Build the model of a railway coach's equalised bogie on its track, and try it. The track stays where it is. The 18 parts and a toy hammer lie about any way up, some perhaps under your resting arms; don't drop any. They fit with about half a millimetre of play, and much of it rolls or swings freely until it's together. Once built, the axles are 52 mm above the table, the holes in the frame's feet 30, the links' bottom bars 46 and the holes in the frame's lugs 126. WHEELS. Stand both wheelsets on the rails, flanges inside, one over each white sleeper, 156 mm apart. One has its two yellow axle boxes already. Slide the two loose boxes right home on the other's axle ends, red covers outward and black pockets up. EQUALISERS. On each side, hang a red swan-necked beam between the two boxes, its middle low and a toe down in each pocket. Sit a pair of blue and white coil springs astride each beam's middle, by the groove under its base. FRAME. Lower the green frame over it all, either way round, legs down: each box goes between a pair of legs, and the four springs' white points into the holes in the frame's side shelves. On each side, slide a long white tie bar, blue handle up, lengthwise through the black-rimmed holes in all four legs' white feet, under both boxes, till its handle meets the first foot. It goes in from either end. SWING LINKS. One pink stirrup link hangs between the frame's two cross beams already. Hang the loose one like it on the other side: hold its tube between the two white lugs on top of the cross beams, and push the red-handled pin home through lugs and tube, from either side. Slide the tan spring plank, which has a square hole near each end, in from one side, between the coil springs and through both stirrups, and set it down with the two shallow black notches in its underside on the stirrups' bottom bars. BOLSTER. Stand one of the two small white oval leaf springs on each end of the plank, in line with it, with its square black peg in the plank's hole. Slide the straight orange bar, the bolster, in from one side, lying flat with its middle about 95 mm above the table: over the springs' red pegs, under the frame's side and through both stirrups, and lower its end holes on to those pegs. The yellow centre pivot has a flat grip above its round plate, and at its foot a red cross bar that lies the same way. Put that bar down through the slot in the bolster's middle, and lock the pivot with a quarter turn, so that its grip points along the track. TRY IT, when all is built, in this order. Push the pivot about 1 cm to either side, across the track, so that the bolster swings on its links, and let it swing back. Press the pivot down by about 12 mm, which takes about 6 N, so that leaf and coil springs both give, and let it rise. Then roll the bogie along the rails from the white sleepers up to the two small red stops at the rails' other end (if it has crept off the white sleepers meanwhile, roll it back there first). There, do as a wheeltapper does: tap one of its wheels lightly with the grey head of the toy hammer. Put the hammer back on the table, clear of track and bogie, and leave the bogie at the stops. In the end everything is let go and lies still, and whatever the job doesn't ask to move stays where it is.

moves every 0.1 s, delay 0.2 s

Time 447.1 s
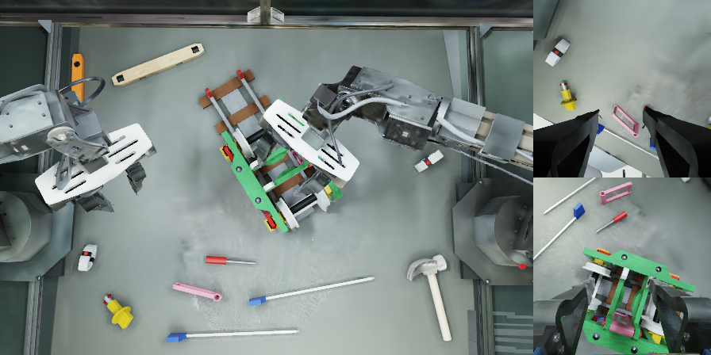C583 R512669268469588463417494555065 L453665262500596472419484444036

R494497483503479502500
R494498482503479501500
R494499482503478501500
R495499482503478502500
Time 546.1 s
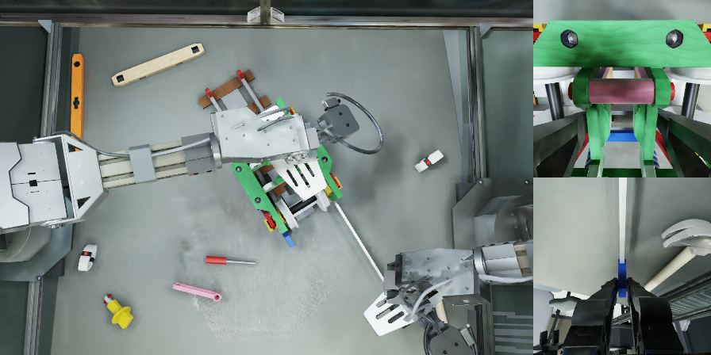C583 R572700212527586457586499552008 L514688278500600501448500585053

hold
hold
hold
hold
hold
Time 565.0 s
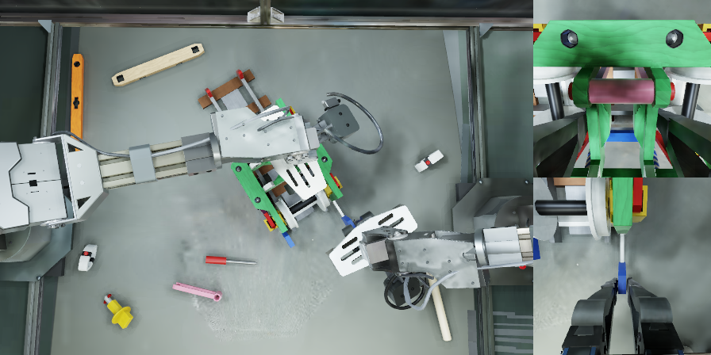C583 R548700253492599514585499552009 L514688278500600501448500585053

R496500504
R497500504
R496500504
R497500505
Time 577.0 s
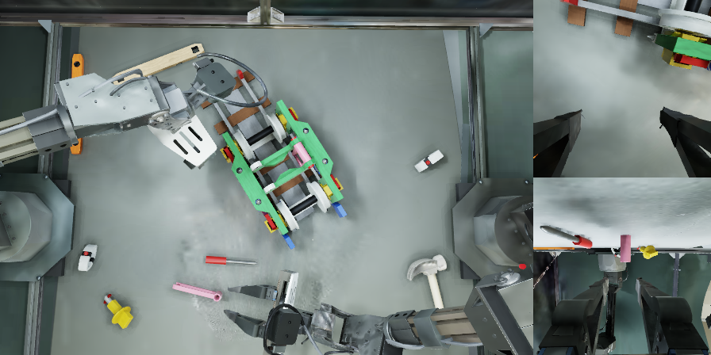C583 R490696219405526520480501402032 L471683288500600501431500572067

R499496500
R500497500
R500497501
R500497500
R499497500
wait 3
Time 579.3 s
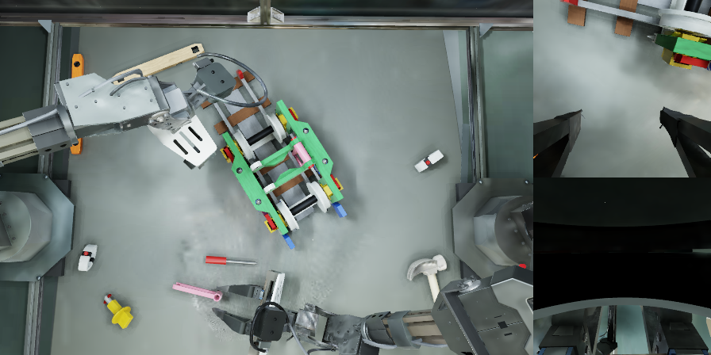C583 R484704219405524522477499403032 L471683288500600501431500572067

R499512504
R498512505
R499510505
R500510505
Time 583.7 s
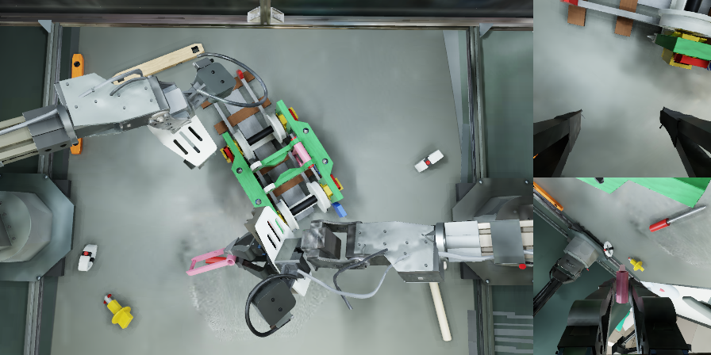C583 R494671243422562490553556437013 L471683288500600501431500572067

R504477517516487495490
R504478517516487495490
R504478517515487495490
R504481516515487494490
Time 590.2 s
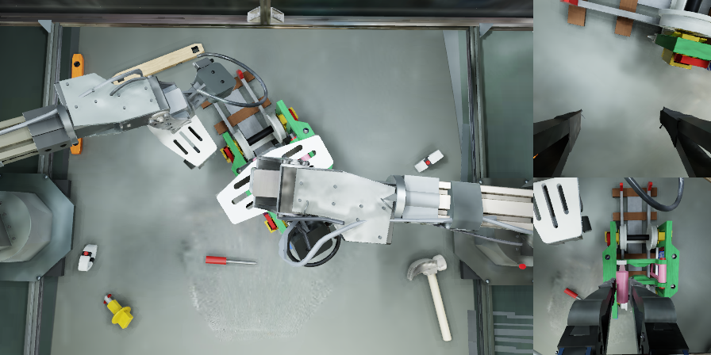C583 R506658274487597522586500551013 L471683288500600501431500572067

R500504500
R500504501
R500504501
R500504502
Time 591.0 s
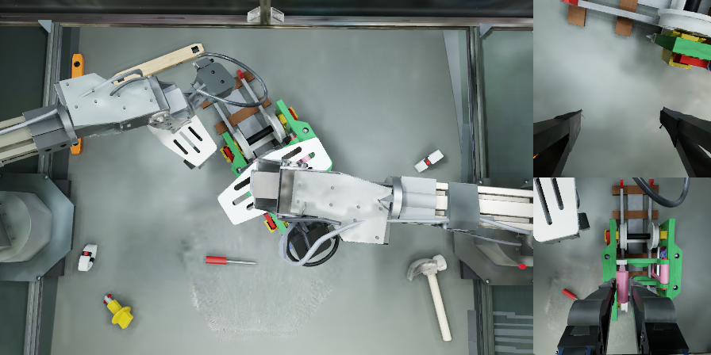C583 R506661274487597522586500551013 L471683288500600501431500572067

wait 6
R500506501
R500512500
R500517501
R500518500
R500520500
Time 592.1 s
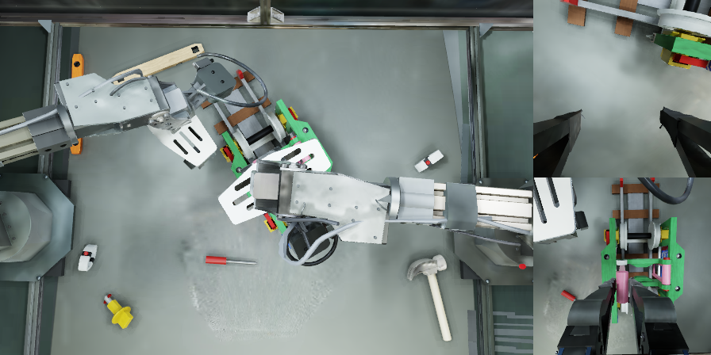C583 R506664274487597522586500551013 L471683288500600501431500572067

R501522500
R500522500
R500521500
R500515501
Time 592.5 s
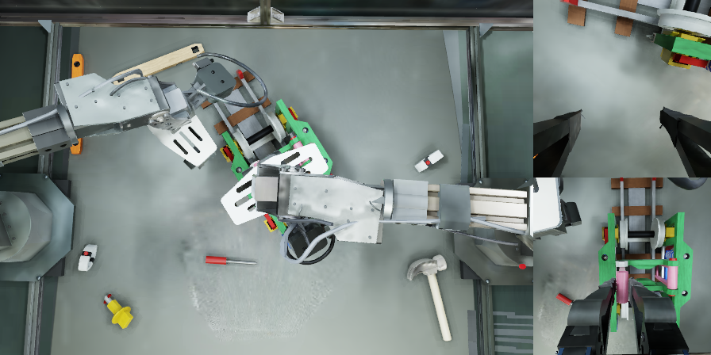C583 R506671274487597522586500551013 L471683288500600501431500572067

R500512500
R500512500
R500512500
R501511501
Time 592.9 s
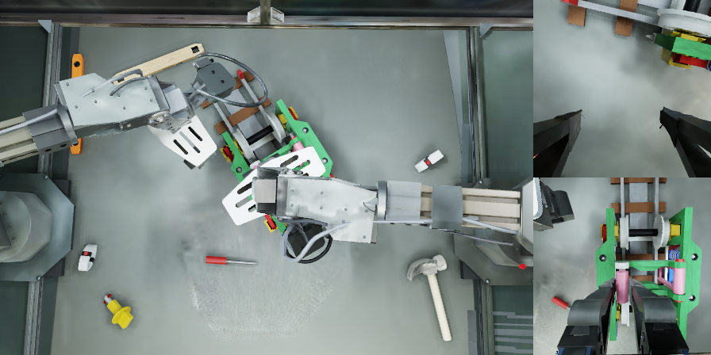C583 R506676274487597522586500551013 L471683288500600501431500572067

R500509500
R501509501
R501508501
R500508500
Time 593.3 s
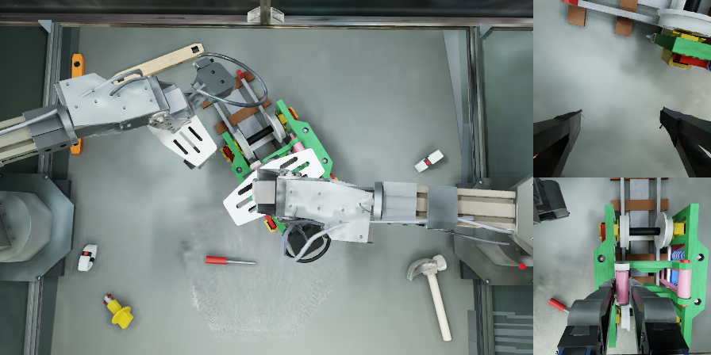C583 R506679274487597522586500551013 L471683288500600501431500572067

R500507501
R500505501
R501503500
hold
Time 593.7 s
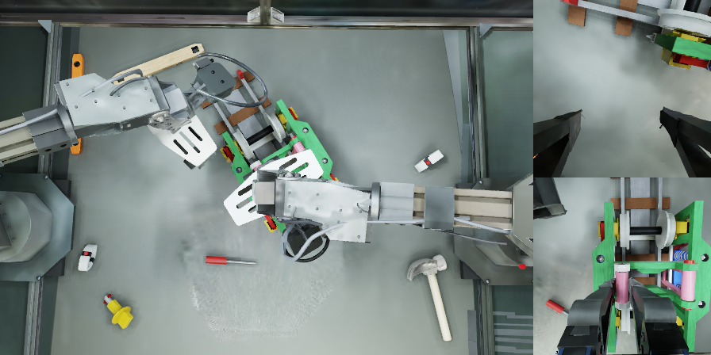C583 R506681274487597522586500551013 L471683288500600501431500572067

hold
hold
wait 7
L502499497500501498467
L503498493500502496467
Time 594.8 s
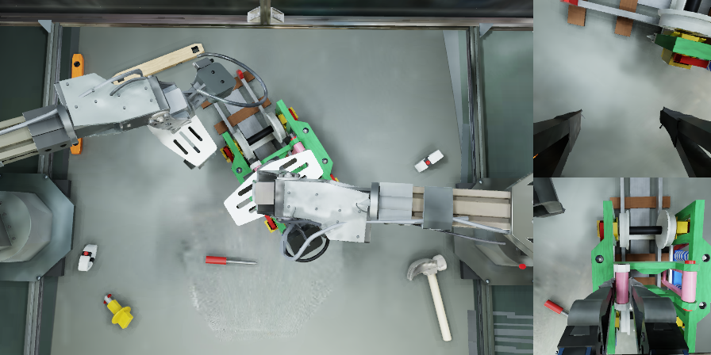C583 R506681274487597522586500551013 L471683288500600501431500572060

L503495488502504492480
L503491486503506488500
L503488482504507484500
L503488481505508482500
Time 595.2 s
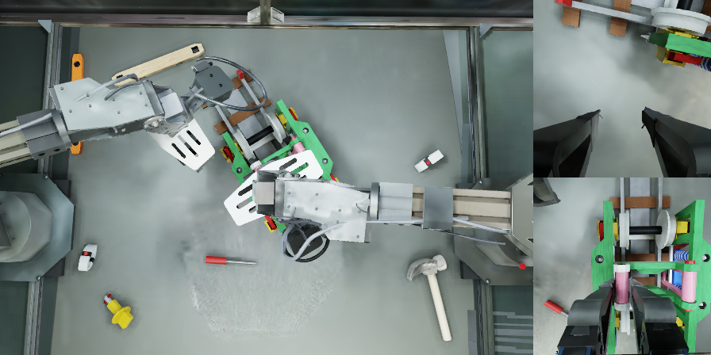C583 R506681274487597522586500551013 L472682285510599503434505575034

L504490478505508481500
L505492477505509481500
L505493476506509481500
L504495475506509481500
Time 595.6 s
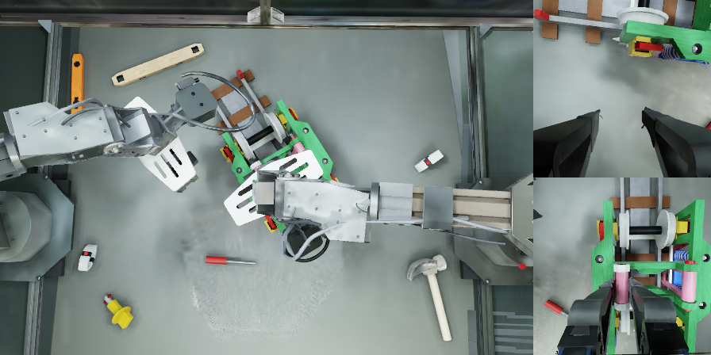C583 R506681274487597522586500551013 L473679278532595506444513582034

L504497474506510481500
L504499473505510481500
L505502472505510481500
L505504471506511482500
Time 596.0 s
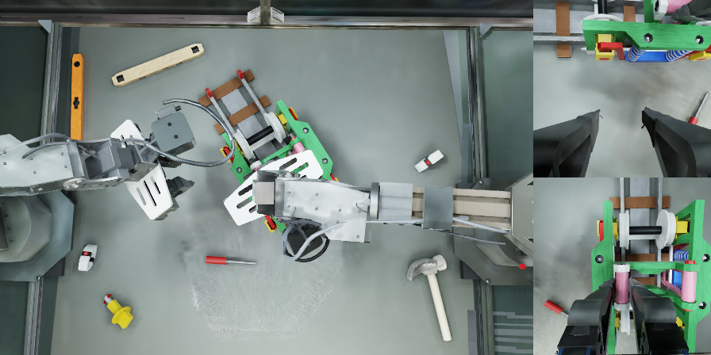C583 R506681274487597522586500551013 L474678270551586508456518588034

L505508468506512482500
L505510465506513483500
L504516465506513485500
L504520464506513487500
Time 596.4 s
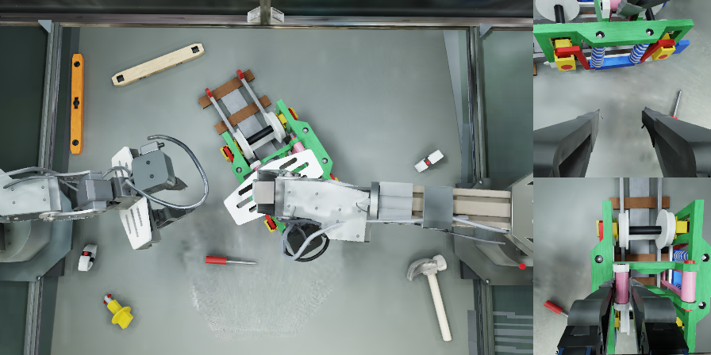C583 R506681274487597522586500551013 L475680259569572505473520594034

L502518473505509492500
L501520477506508494500
L501521481507507495500
L501521481506506496500
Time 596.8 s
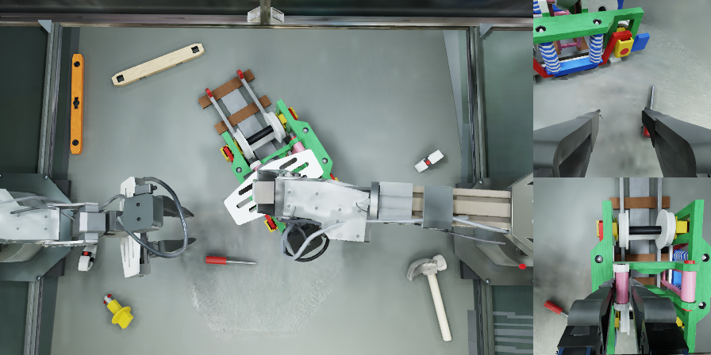C583 R506681274487597522586500551013 L477685248579561498490515598034

L500515487503503498500
L500514491503502499500
L500514492504503499500
L500514492505503499500
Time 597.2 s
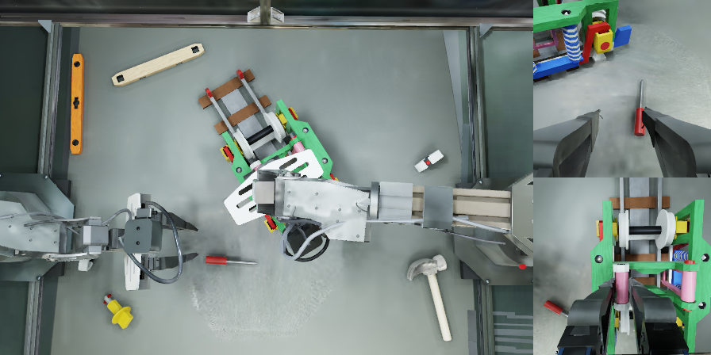C583 R506681274487597522586500551013 L477690243582558497496511599034

L500513493504503499500
L499511495503502499500
L498511496503502500500
L499511495502502500500
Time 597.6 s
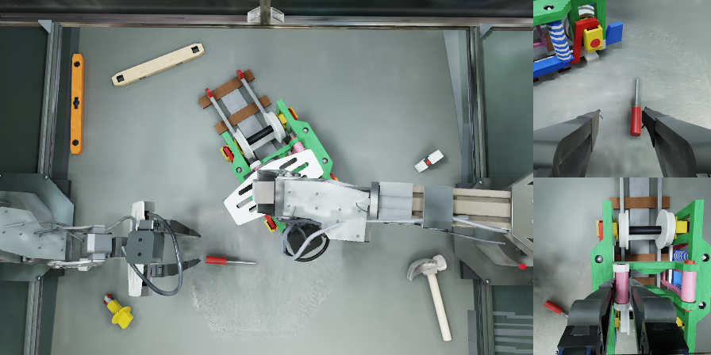C583 R506681274487597522586500551013 L478692241583556497499507600034

L499511494502502500500
L498508496
L498506498
L497505500
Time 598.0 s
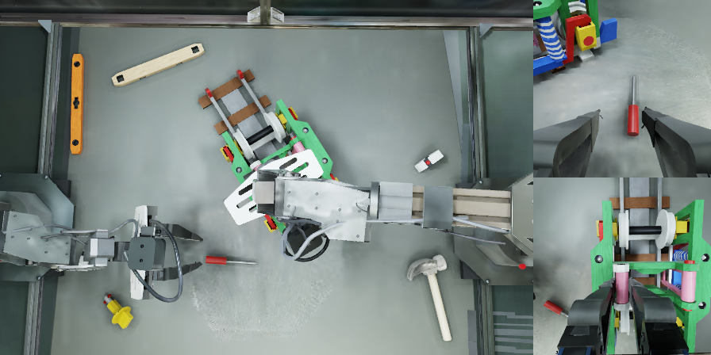C583 R506681274487597522586500551013 L478694239583555496501505600034

L497505500
L496505500
L497504500
L498503500
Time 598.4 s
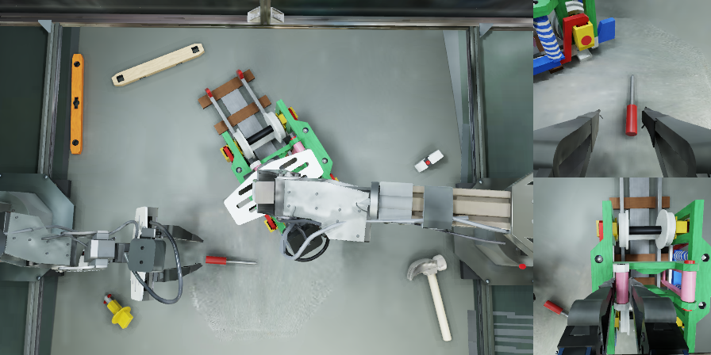C583 R506681274487597522586500551013 L478694239583555496501505600034

L499503500
hold
hold
hold
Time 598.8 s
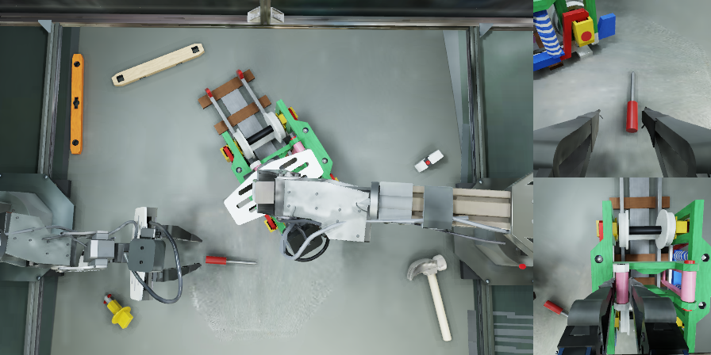C583 R506681274487597522586500551013 L478695239583556497501505600034

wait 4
L504504496501501499500
L509508492502502498500
L510513490503503498500
L510515491503503498500
L509514492502502498500
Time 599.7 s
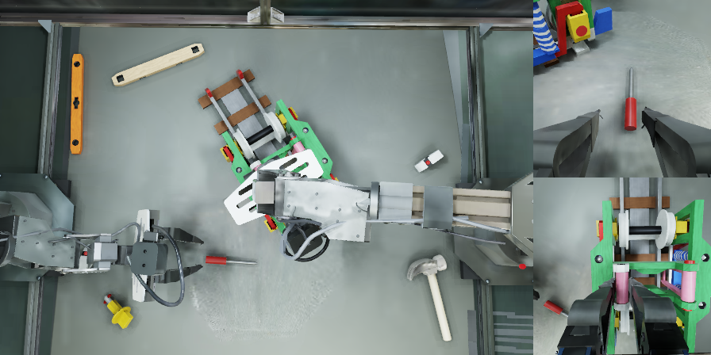C583 R506681274487597522586500551013 L479699238583556496503502600034

L508509494
L508506495501501498500
L507506497
L508504498
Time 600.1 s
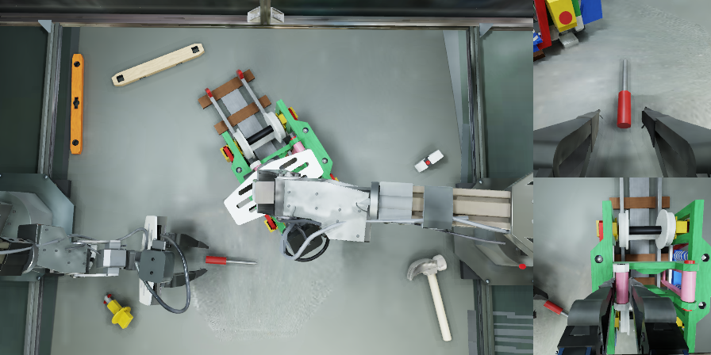C583 R506681274487597522586500551013 L480705236583556496505499600034

L507504498
L507502499
L508502499
L508503500
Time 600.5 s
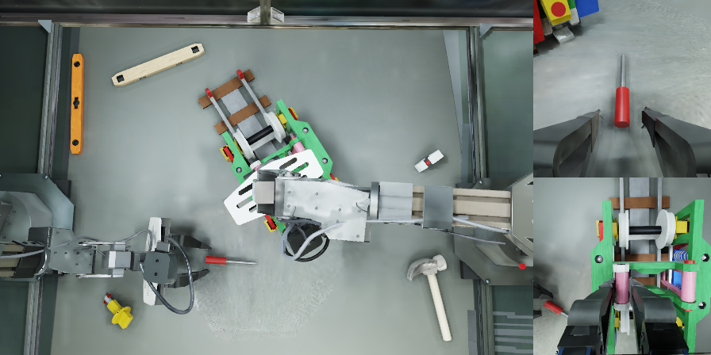C583 R506681274487597522586500551013 L481708235583556496506499600034

L508500500
L506497501
L504498502
L504498502
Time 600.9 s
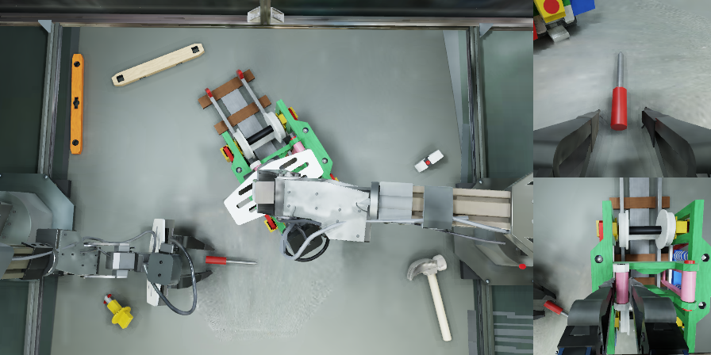C583 R506681274487597522586500551013 L482709235583555495506499600034

L504497502
L503497502
L503498502
L503497501
L502498500
hold
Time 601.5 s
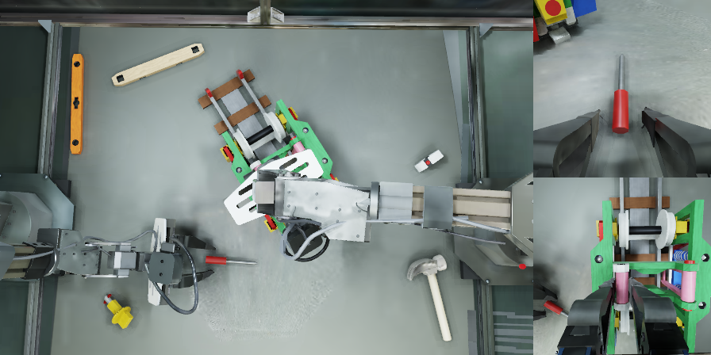C583 R506681274487597522586500551013 L483709235584555496506499600034

hold
hold
L500499500500500500466
L500499500500500501466
L500498500500500500480
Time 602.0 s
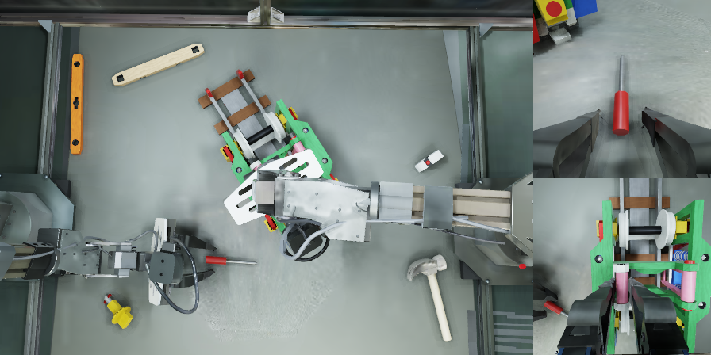C583 R506681274487597522586500551013 L483709235583555496505499600017

L501499500500500500487
L501499500501500500487
L501499500501500500487
hold
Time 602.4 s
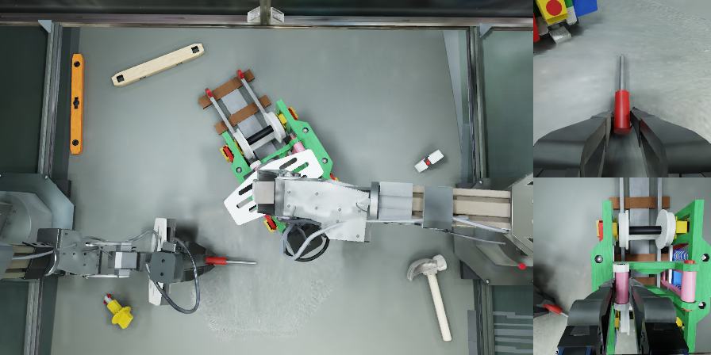C583 R506681274487597522586500551013 L483709235583555496505500600013

hold
hold
hold
L496493498
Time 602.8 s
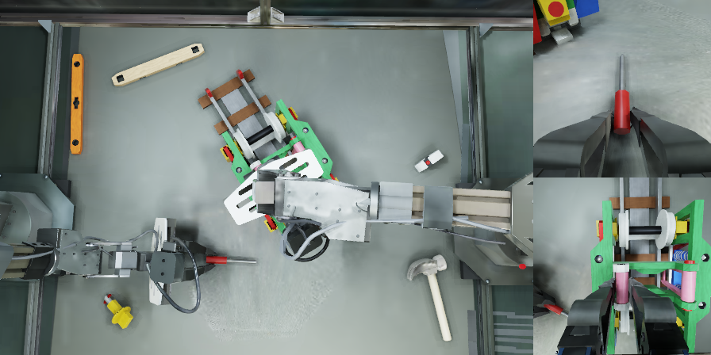C583 R506681274487597522586500551013 L483709235583555497505499600013

L492486497500501500490
L483478496500503499490
L473476497499504499490
L463474500501506498490
